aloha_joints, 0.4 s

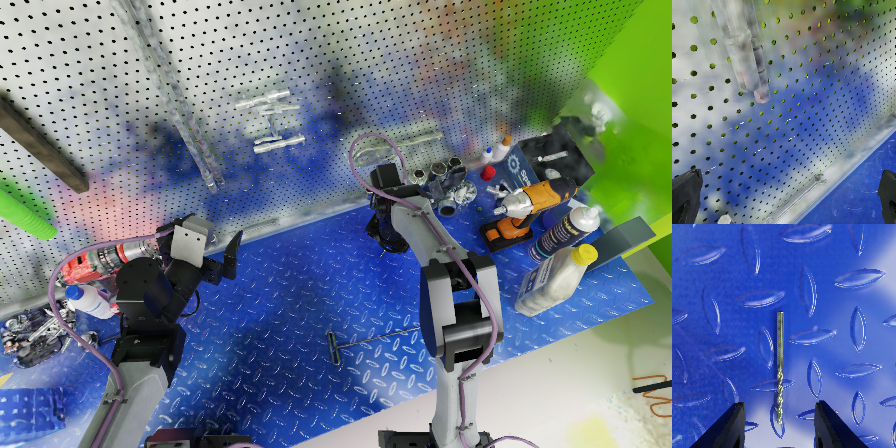R joints 12 128 96 -52 7 45, 445 -158 47, 14 -9 -99, -55 -84 0, 34. L joints 3 65 32 19 19 12, 374 194 252, 93 -28 -23, -32 -94 -11, 89. Camera 71 -22 892, 44 -1 -90, 0 -100 1
[0.046, 1.137, 0.557, 0.331, 0.338, 0.202, 0.99, 0.206, 2.227, 1.678, -0.902, 0.116, 0.779, 0.38]

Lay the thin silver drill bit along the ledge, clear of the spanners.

[0.103, 1.090, 0.492, 0.487, 0.484, 0.078, 1.00, 0.206, 2.235, 1.682, -0.912, 0.116, 0.779, 0.38]
